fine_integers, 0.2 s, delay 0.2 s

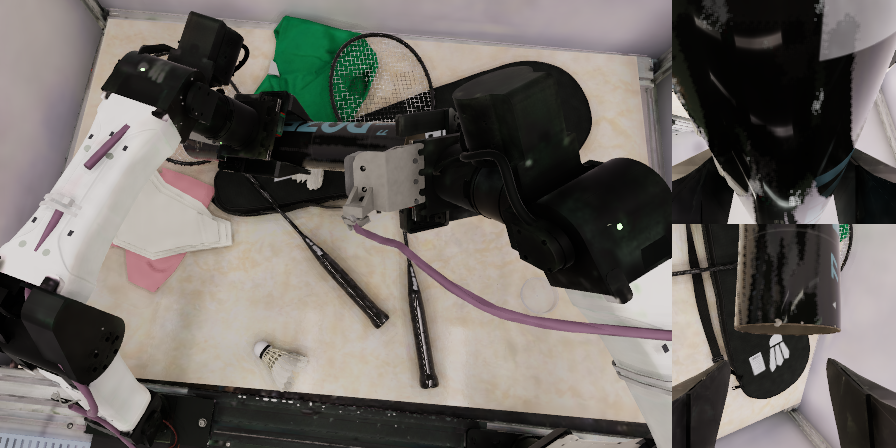R 376 -81 294, 47 39 -79, 80 18 57, 70. L 416 97 188, 16 -49 -86, 97 -8 22, 62. Camera 154 23 771, 25 2 -97, 10 -99 0
37567,-8068,29426,16741,22856,9368,6968,41564,9743,18785,19833,17315,-2852,6214

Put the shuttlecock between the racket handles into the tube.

29353,-6042,26971,20187,22209,9246,7022,41559,9745,18794,19839,17310,-2847,2105
